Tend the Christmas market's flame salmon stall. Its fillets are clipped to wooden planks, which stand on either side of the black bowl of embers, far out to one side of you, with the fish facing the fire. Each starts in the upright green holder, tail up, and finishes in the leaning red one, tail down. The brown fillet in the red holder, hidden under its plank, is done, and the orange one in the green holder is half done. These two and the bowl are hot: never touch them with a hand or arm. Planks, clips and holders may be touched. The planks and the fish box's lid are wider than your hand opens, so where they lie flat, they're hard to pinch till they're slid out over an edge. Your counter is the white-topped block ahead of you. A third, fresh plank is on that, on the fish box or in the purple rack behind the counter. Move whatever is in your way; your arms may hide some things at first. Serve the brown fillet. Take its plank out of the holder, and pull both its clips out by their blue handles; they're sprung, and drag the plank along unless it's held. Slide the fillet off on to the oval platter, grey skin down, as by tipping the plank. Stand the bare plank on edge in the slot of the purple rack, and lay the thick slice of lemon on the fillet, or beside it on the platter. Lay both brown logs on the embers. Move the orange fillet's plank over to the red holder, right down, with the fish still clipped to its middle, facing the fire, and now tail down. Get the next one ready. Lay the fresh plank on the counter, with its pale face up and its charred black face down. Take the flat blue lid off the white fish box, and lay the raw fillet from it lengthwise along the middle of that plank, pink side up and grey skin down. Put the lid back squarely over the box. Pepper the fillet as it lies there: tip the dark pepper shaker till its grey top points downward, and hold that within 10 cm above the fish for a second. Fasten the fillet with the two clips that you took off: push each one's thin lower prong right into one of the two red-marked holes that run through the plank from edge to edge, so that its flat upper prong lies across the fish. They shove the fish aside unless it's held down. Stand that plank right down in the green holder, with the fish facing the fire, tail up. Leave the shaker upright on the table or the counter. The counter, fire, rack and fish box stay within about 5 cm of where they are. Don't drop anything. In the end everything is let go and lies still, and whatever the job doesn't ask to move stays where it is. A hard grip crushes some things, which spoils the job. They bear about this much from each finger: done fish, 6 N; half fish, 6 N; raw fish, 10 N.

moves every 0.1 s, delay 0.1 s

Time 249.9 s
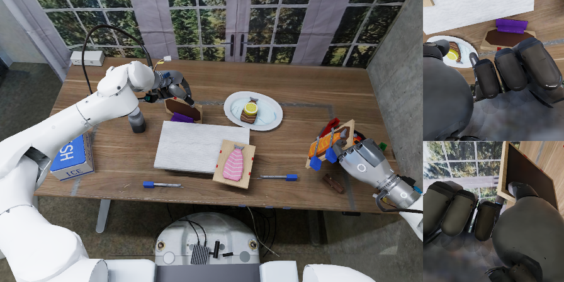C560 R601672348518544588569557457008e621618209 L485683394538587470471543586034e398634308

R470508495498496512495e499513501 L495503491496491493500
R470508496498495512495 L493505490496492492500
R468509496498494512495 L493505489496492490500
R468510496498494511495 L491507489497493490500
R468510496498494510495 L490507488497494490500
